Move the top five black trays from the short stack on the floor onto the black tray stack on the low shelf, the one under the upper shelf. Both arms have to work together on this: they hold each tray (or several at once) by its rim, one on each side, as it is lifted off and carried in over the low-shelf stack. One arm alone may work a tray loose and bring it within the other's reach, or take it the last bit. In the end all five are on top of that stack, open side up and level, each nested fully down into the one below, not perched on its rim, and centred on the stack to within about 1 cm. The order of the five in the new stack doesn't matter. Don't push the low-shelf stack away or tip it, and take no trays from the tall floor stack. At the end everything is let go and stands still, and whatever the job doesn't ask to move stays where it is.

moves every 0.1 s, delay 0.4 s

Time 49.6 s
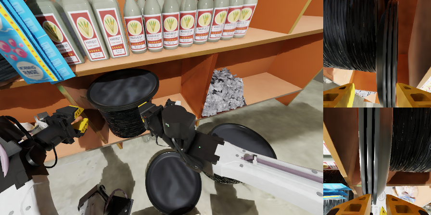C544 R474569326435503576503600498015 L421569321522523595513403520042

R491515515498500498500
R492515517498501498500
R492513521498501498500
R491511525498501498500
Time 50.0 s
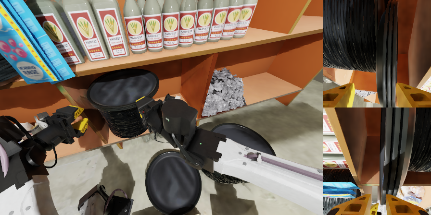C544 R473564326435500576500600500015 L421569321522523595513403520042

R491507527
R491505532
R494506537498503499500
R496509540499505499500
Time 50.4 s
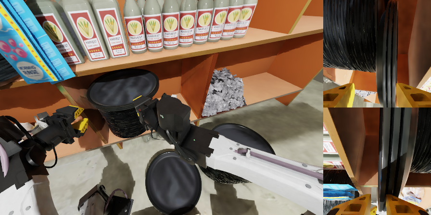C544 R469564329434501575501600500015 L421569321522523595514403520042

R497518542498505499500
R496529543497506497500
R496532543497505497500
R496534543497505497500
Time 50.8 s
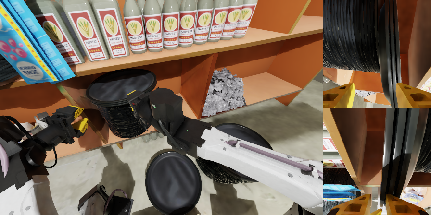C544 R464560333431500572500600500015 L421569321522523595514403520042

R497537541496505497500
R497540540496505497500
R500538533496505496500
R499540532496505496500
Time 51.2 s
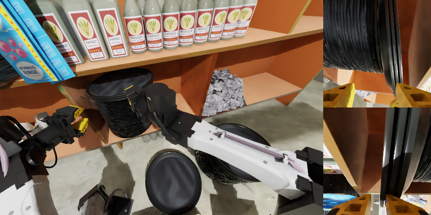C544 R461561340431498572499600501015 L421569321522523595514403520042

R499541531496505496500
R498543531496505496500
R501542529495505496500
R501542529495505495500
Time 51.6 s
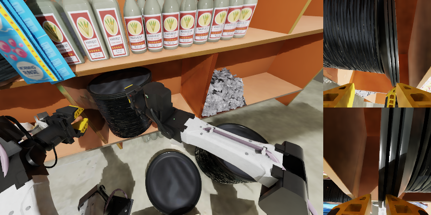C544 R459563345431498573498600501014 L421569321522523595514403520042

R500541529495505495500
R500541531495505495500
R500541531495505495500
R501540530495505495500
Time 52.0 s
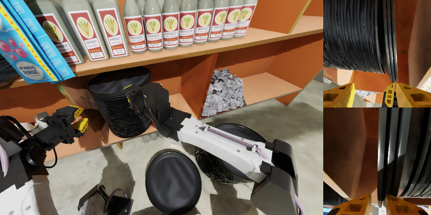C544 R457564348431497573497600502014 L421569321522523595514403520042

R502534525495504496500
R504527521496504497500
R504524518497504497500
R505524518497504497500
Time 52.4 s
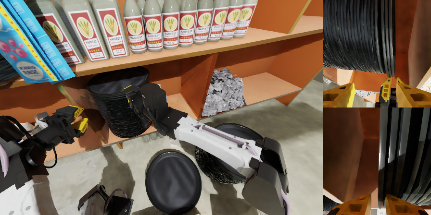C544 R456568351432498573499600501014 L421569321522523595514403520042

R505524518497504498500
R505523517497504498500
R505524517497504497500
R505524517497504497500
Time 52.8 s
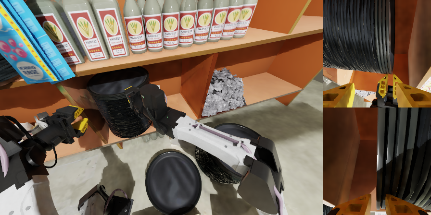C544 R455569353432499573500600500014 L421569321522523595514403520042

R505524517497504497500
R505524517497504498500
R505523518497504498500
R505523517497504497500
R505523517497504497500
R505523517497504498500
R510524509496504496500 L503509500499502501500
R514525502494505494500 L505518501498505502500
R522532491492505492500 L509532502497509503500
R528536481491506489500 L512546503495512502500
R527522479494505492500 L512543502495511502500
R528507475497505495500 L512540500497511503500
R528504470497504496500 L513540500497512503500
R527513466496503494500 L514545500497513503500
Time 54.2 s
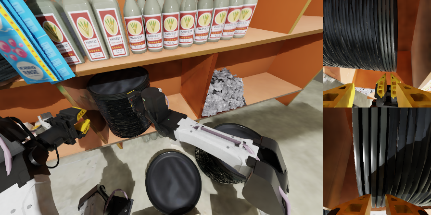C544 R458578351433508574506600495014 L422573322526525593517404521042

R519511474497502496500 L511534499498510502500
R519517476497503495511 L510534499498509502495
R521523475496503494511 L511536499497510502495
R525527470495503493505 L513543499496512501500
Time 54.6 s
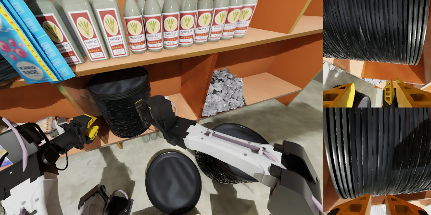C544 R466585344437518576514598488014 L426584323535529589522405522042

R520516476497503496500 L510534499497509500500
R520516477497503496507 L510534498497509500495
R522521475497503496507 L512535497497510501495
R526528471496503494500 L513541497497511501500
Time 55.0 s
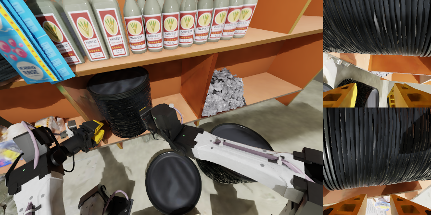C544 R471592337439526575521596483024 L428593323543532585527406521037

R520519479497503496500 L510532497497508500500
R520518479497503497500 L511532495498508500500
R523522477496503496500 L512534495498509501500
R526529472495503495500 L514541494496511500500
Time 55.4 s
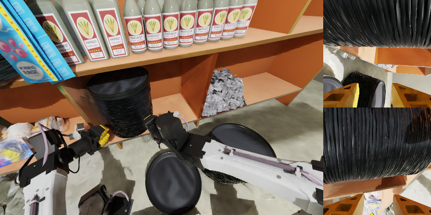C544 R477600330442533574528594479030 L431602323549535580531407521033

R520521479497503497500 L511532495497508500500
R520522479497504497500 L511531494498508500500
R523525477496504496500 L513533492498509500500
R526530473496504496500 L515538491497510500500
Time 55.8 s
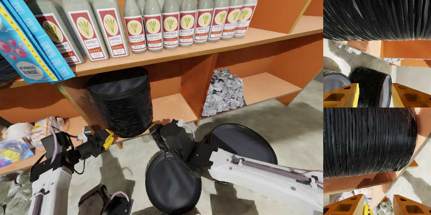C544 R482607324444540573533591476030 L433610323555537575535408520033

R521521480497504497500 L512531492497508500500
R522522480497504497500 L512530491497508500500
R524525478497504497500 L513532490498509501500
R528531473496504495500 L515538488497510500500
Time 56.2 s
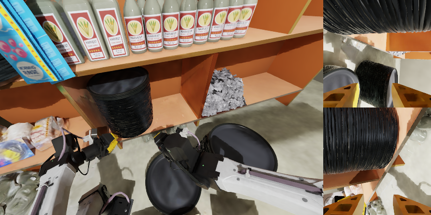C544 R487615317447546572538588472030 L435619323560539570538409519033

R521523481497504497500 L513529489497508500500
R521522482498504497500 L512528488497508500500
R525526479497504497500 L513530488498508501500
R528531474497503496500 L515537486496509501500
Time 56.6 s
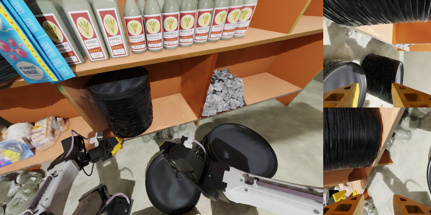C544 R493623310451551570543585469030 L437627322565542564541410518033

R522522482498504498500 L513529486496507500500
R522521482498504497500 L512529485496507501500
R524524480498504497500 L512531485497508502500
R528530476497504496500 L513536482495509502500
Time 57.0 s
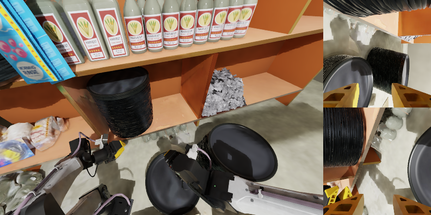C544 R498631304454557568548581465030 L440635321569544558544411515033

R523523483498504497500 L511529483495506501500
R523522483498504497500 L511528483496507502500
R525524481498504497500 L511530482496508503500
R529531477497504496500 L513535479495509503500
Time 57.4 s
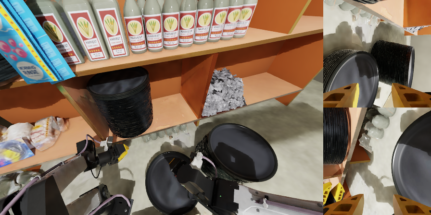C544 R504639297457561566552577463030 L442642320573546552546412513033

R524522484499504497500 L511527481496506502500
R524522485499504497500 L511526480496506502500
R525524483499504497500 L512528479495508502500
R530531478497503495500 L514534475494509503500
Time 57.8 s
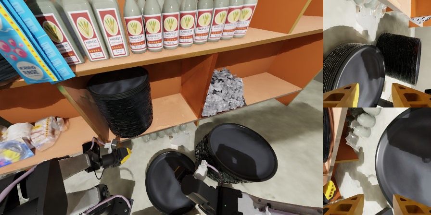C544 R509647291461566564557572460030 L444649318575548545549414510033

R525524484498504497500 L511526478495507502500
R525525485498503496500 L511525476494507502500
R527529483498503495500 L511527476495509503500
R533538478497502492500 L513532473494510504500
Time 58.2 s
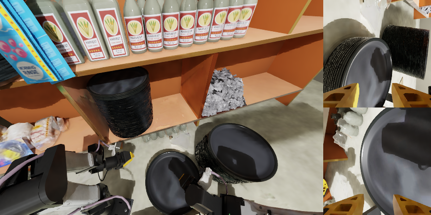C544 R515655285464570562560568458030 L447656315577550539552415507033

R528531484497503493500 L511524476494508503500
R528530485497503493500 L511525475494508503500
R527530485497503494500 L512526475495510503500
R530534483497502493500 L513528473493510503500
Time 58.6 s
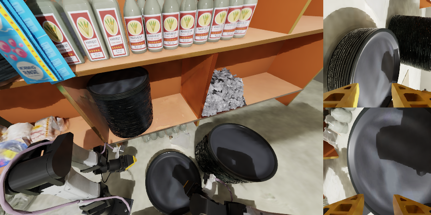C544 R519662279465573559563565457030 L449664313578553532555417504033

R529530486497503493500 L511524475494509503500
R524520491499503495500 L507515480495506502500
R519515495499503498500 L507514483496506501500
R517514497500503499500 L508513487498507501500
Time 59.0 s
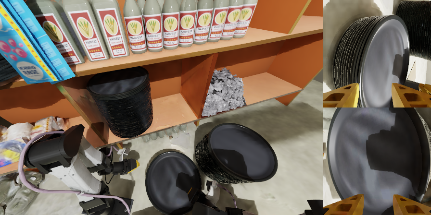C544 R524671274469577555567559455030 L452672309579557523558419500033

R519515497499503498500 L509514488498507501500
R520515497499503497500 L508511490498506501500
R518513497499503498500 L506510490498505501500
R518512497499503498500 L506509490498504501500
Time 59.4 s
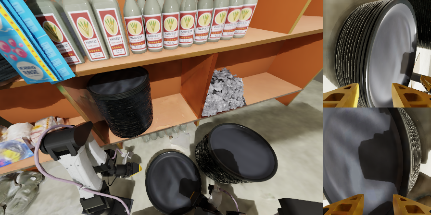C544 R527676272470579554568557454030 L454677305580558516559420497033

R518512497498503498500 L505509490498504501500
R518511496498503498500 L506508489497504500500
R517510496498502498500 L504507490497503500500
R517508497499502498500 L503504490497502501500
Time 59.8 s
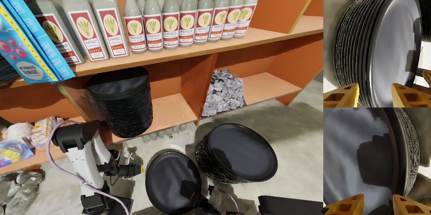C544 R527679272470579554567557454030 L456681305580559512560420492033

R517506497499502498500 L502502490497501501500
R517505497499503497500 L502501491497501501500
R516504498499503497500 L501501490497501500500
R515504498499503497500 L501501490497500500500
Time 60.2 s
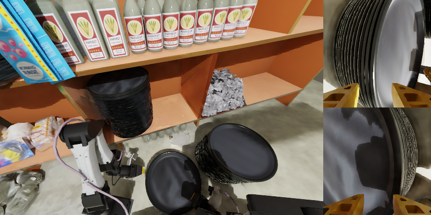C544 R528681271469579553567558453030 L457683305580559509559420490033

R514503498499503498500 L501501491497500500500
R514503498499503498500 L501500490496500500500
R513502499 L501500490496500500500
R513502499 L501500490496500500500
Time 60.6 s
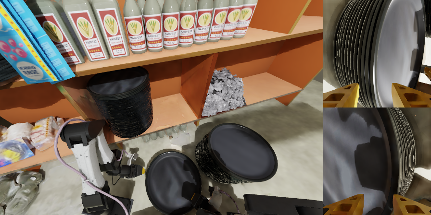C544 R528682271470579553567557453030 L458683305580559508560420489033

R512502499 L501500491497500500500
R511501499 L501500491497500500500
R511501499 L501500490496500500500
R511501499 L501500490496500500500
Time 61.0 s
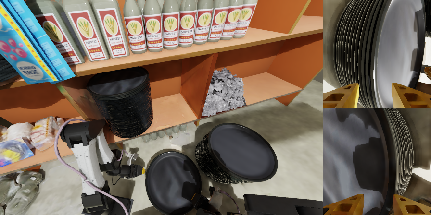C544 R529682271471580553568556453030 L457684305580559509560420489033

R511501499 L501500490496500500500
R511501499 L501500491497500500500
R511501499 L501500491497500500500
R511501499 L501500490496500500500
R511501499 L501500490496500500500
R511501499 L501500490496500500500
R511501499 L501500491497500500500
R511501499 L501500491497500500500
R511501499 L501500490496500500500
R507500500 L501500490496500500500
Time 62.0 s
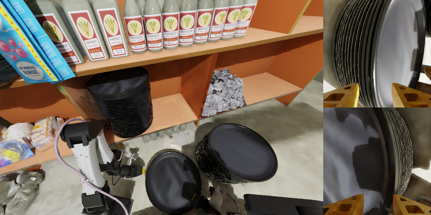C544 R529682271471580553568556452030 L457684305580559509560420489033

R503499501 L501500490496500500500
R501499501 L501500491497500500500
R501499501 L501500491497500500500
R502504503 L503503492497500500500
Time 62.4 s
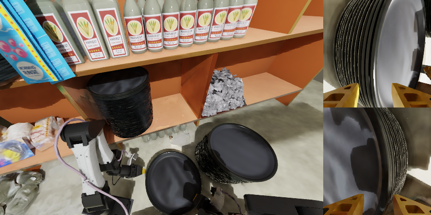C544 R531683270472581552568555451030 L457684305580559509560420489033

R503508505 L505506492496500500500
R505510504 L505505491496500500500
R508513502500499496500 L505505490495499500500
R506512502500498497500 L505505492495499500500
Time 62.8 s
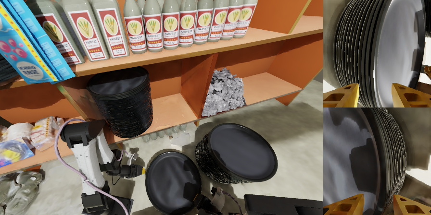C544 R531682270472580552567555451030 L458684305580559509560421488033

R506513502500497497500 L505505489494499500500
R506511501500497496500 L504504489494499500500
R505510500500497496500 L505504490494498500500
R501508501500497497500 L506504489494499500500
